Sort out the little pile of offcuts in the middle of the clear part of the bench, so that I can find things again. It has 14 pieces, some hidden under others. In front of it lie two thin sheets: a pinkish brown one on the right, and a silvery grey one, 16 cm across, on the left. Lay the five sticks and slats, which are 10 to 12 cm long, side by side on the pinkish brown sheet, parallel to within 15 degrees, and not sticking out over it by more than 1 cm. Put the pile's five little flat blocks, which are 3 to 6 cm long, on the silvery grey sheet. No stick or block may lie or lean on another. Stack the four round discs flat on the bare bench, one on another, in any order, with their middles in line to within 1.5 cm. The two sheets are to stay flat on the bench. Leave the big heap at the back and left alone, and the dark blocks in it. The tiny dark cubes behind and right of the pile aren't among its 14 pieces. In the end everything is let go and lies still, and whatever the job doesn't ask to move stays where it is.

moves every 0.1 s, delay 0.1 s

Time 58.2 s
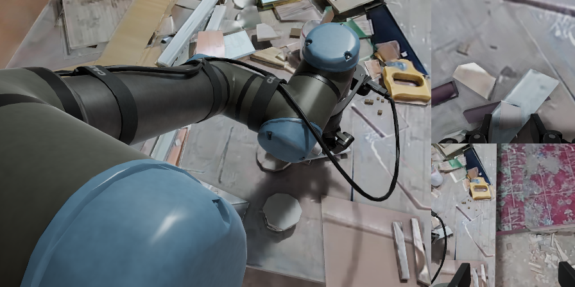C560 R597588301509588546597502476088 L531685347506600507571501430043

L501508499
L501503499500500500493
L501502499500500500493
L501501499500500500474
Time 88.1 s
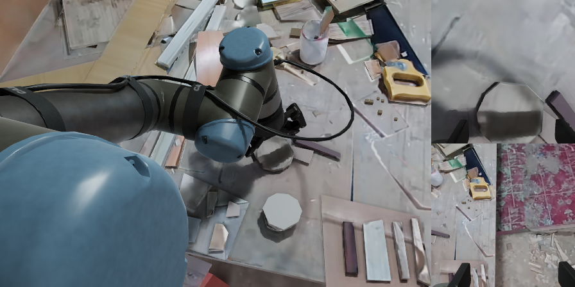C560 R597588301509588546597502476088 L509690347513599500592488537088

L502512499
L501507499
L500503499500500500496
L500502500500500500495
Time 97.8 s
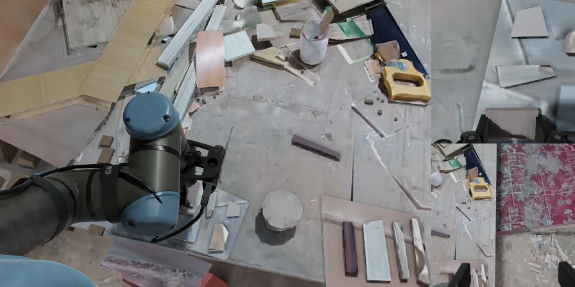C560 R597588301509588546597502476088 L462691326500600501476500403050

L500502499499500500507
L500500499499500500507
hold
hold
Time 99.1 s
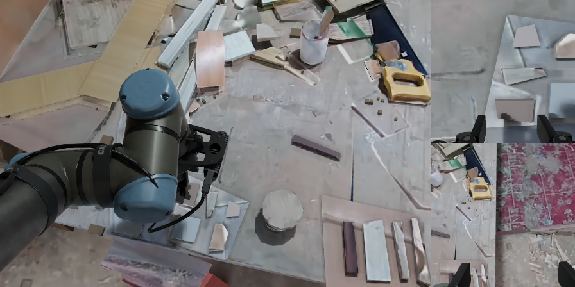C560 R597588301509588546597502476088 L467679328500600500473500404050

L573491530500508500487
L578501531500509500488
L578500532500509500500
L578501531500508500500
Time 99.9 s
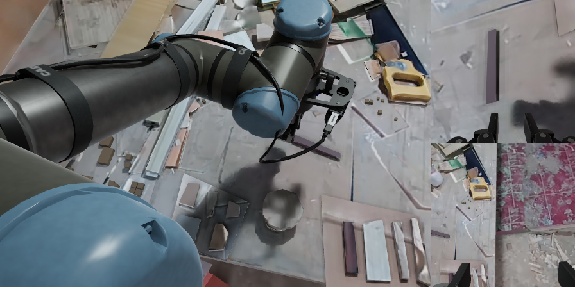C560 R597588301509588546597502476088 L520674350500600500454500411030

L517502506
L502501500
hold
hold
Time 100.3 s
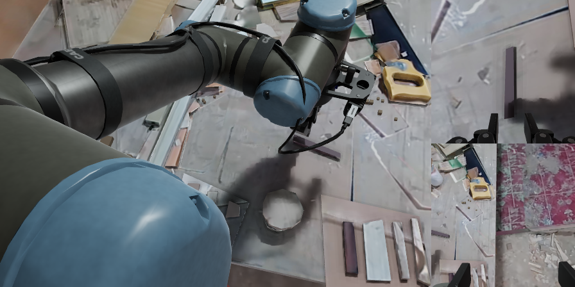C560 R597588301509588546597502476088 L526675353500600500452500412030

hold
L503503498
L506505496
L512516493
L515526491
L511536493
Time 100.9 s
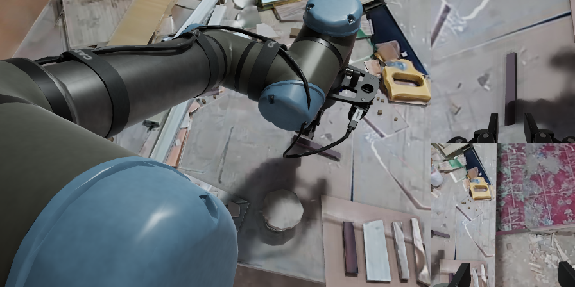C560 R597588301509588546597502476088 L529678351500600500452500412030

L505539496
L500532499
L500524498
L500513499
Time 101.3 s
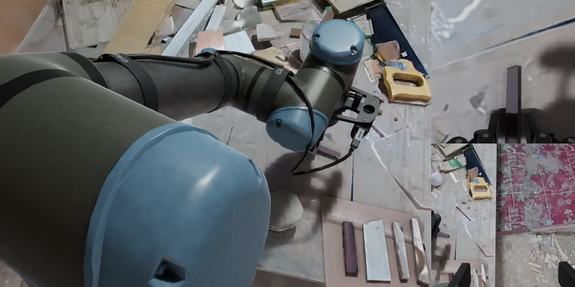C560 R597588301509588546597502476088 L531690350500600500452500412030

L500509499
L500504499499500500493
L500502499499500500493
L500501499499500500474
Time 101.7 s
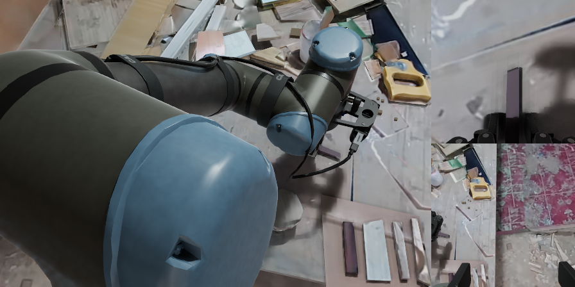C560 R597588301509588546597502476088 L531692350500600500452500412027

L500500500500500500480
L500500500500500500481
L499500500500500500491
L499491500500500500491
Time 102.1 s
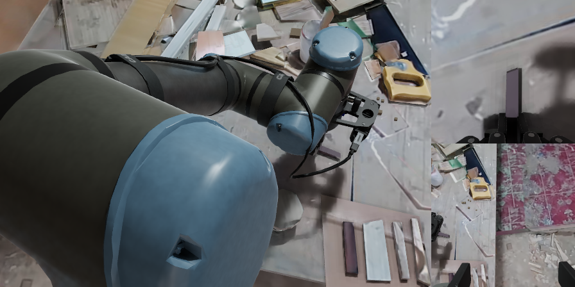C560 R597588301509588546597502476088 L531692350500600500452500412013

L499483500500500500491
L500471500
L501466501
L501472501
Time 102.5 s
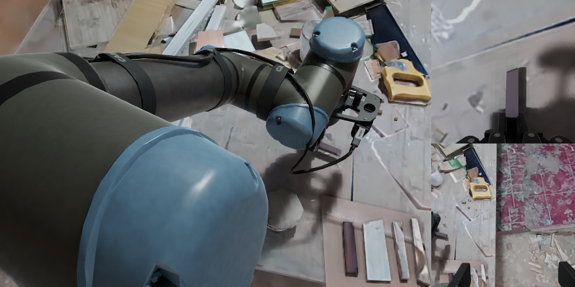C560 R597588301509588546597502476088 L531686350500600499452499412013

L501482501
L500493500
L501495500
L500498500
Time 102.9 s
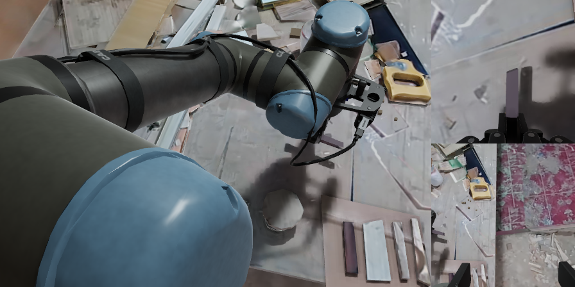C560 R597588301509588546597502476088 L531680350500600500452500412013

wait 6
L500498495500496500490
L501496490500491500490
L501490472500471500490
L501486457500456500490
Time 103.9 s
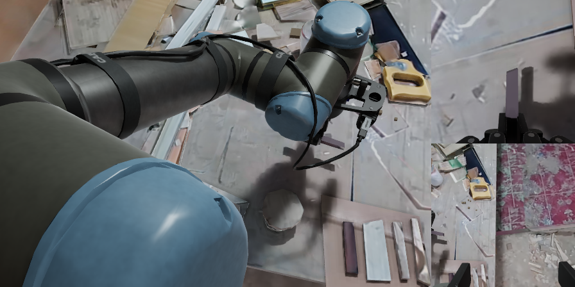C560 R597588301509588546597502476088 L531679346500600500463500407013

L501487445500443500490
L501491443500441500490
L501497441500439500490
L501498440500439500490
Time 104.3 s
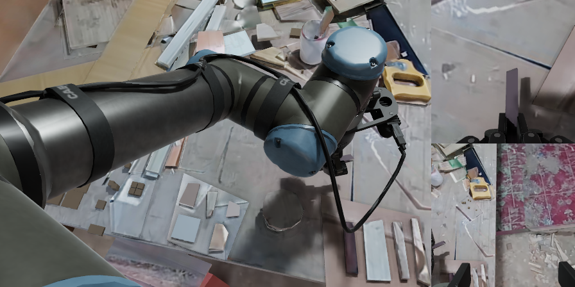C560 R597588301509588546597502476088 L531675329500600500526500403013

L501500441500439500490
L501500442500439500490
L501503444500442500490
L502506446500445500490
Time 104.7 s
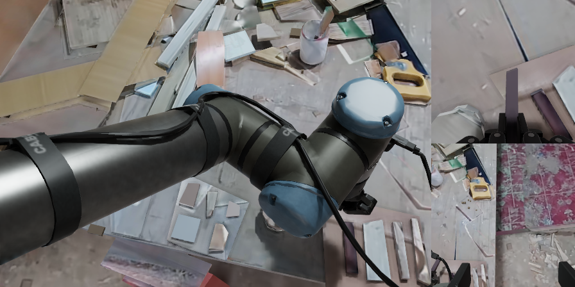C560 R597588301509588546597502476088 L531675308500600500586500448013

L502517462500461500490
L501525477500476500490
L500531492500492500490
L500532496500496501490
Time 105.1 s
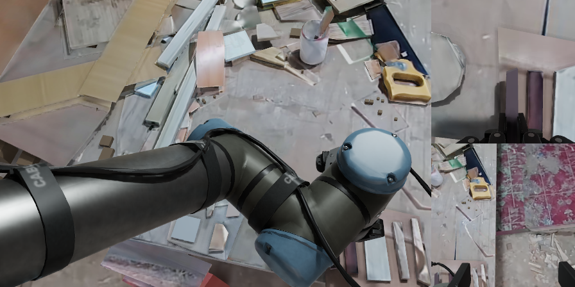C560 R597588301509588546597502476088 L532681295500600500600500491013

L500527499
L500521499
L500512499
L500507499
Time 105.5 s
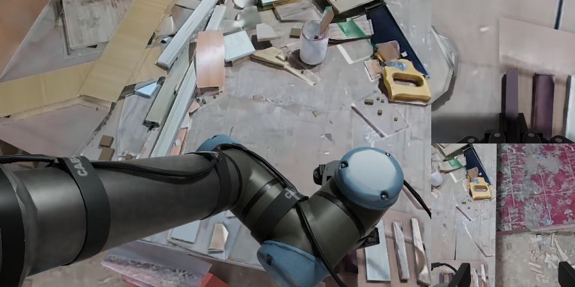C560 R597588301509588546597502476088 L532690295500600500600500493013

L500503500500500500514
L500502500500500500507
L500501500500500500507
hold
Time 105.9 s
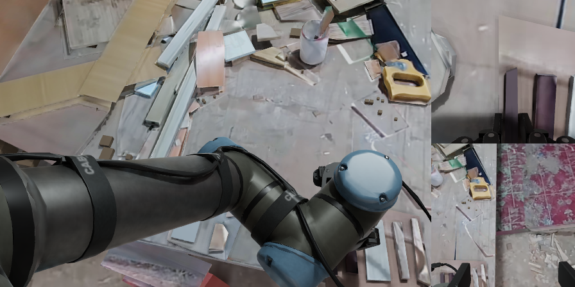C560 R597588301509588546597502476088 L532691295500600500600500493021

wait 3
L500497499
L500493499
L500473500
L501456501
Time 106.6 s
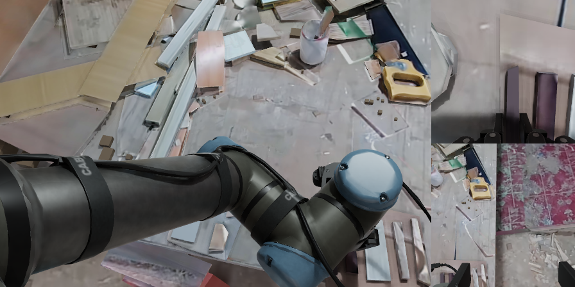C560 R597588301509588546597502476088 L531689294499600500600501493020

L501438501500500499534
L501434501500500499534
L501443501500500499540
L501457501500500500540
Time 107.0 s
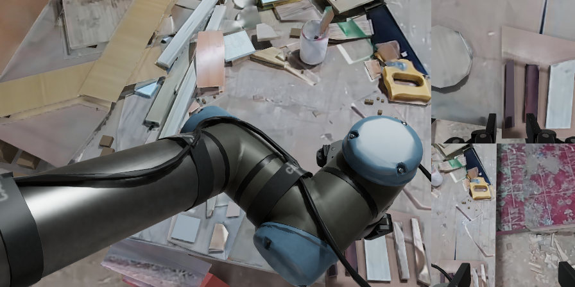C560 R597588301509588546597502476088 L531669294500600500600500493040

L501479501500500500540
L501489501500500500529
L500498501501500500516
hold
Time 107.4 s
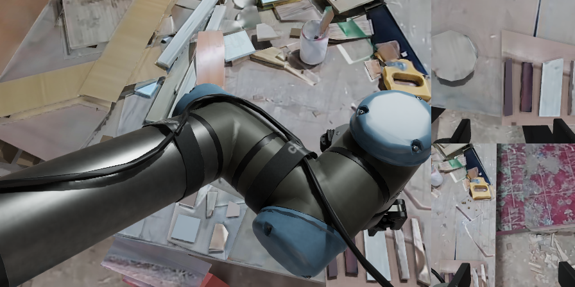C560 R597588301509588546597502476088 L532661294499600499600501493088

hold
hold
hold
hold
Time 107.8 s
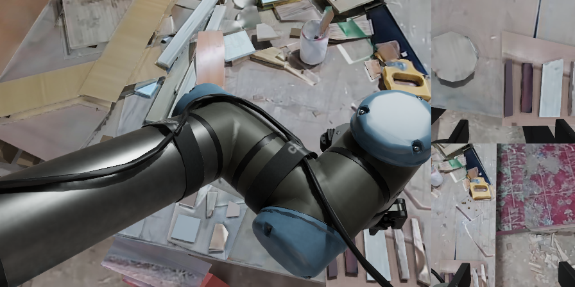C560 R597588301509588546597502476088 L532661295499600500600501493088

hold
hold
hold
hold
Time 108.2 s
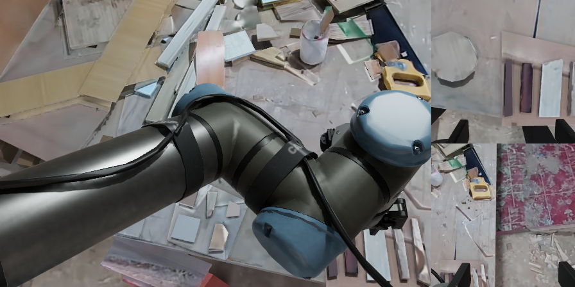C560 R597588301509588546597502476087 L532661295499600500600501493088

hold
hold
hold
hold
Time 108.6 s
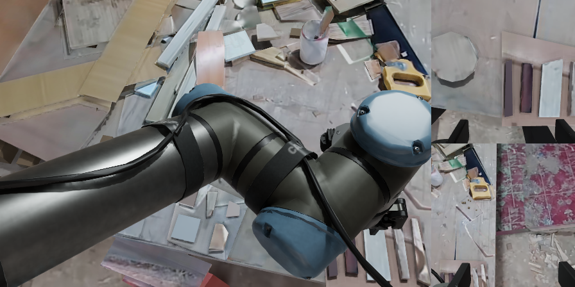C560 R597588301509588546597502476088 L532661295499600500600501493088

hold
hold
hold
hold
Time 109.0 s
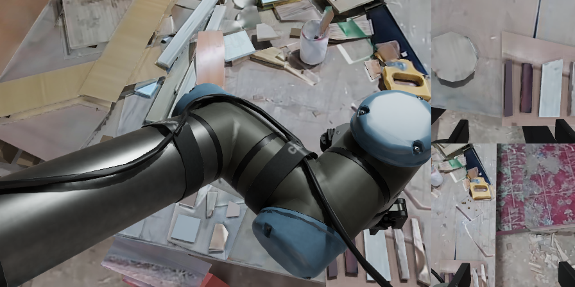C560 R597588301509588546597502476088 L532661295499600500600501493088

done
